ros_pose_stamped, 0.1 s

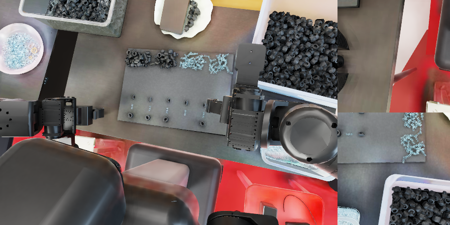R 271 -214 181, 20 2 -98, 6 -100 -1, 94. L 196 218 19, 18 3 -98, -13 99 0, 30. Camera 181 -170 850, 7 18 -98, 19 -97 -16
right_pose: {position: {x: 0.2713, y: -0.2139, z: 0.1807}, orientation: {x: -0.994, y: -0.031, z: -0.102, w: 0.006}}
right_gripper: {position: 0.0944}
left_pose: {position: {x: 0.1963, y: 0.2183, z: 0.0188}, orientation: {x: -0.066, y: 0.994, z: 0.007, w: 0.089}}
left_gripper: {position: 0.0297}

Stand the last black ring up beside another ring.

right_pose: {position: {x: 0.2714, y: -0.2140, z: 0.1807}, orientation: {x: -0.994, y: -0.031, z: -0.101, w: 0.006}}
left_pose: {position: {x: 0.1953, y: 0.2183, z: 0.0167}, orientation: {x: -0.066, y: 0.994, z: 0.007, w: 0.089}}
left_gripper: {position: 0.0234}
